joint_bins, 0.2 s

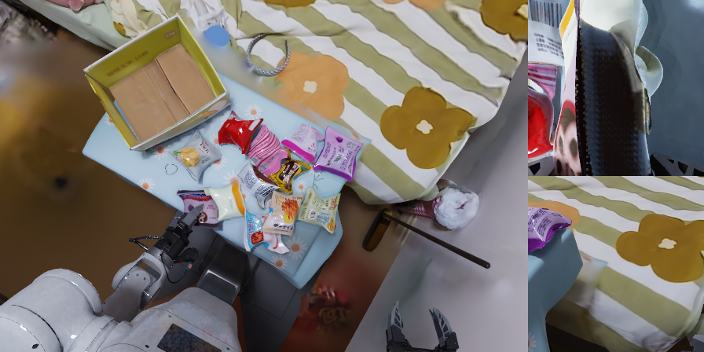R joints -131 -76 151 -123 10 28 72, 250 -403 245, 75 32 -58, 39 -92 -1, 79. L joints 154 -98 -91 -111 102 -9 15, 180 159 49, 86 -8 -50, -50 5 -87, 37. Camera 314 22 1039, 4 2 -100, 49 -87 0

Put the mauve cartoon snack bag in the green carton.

128 128 128 128 128 128 128 255 129 128 128 127 128 128 128 111
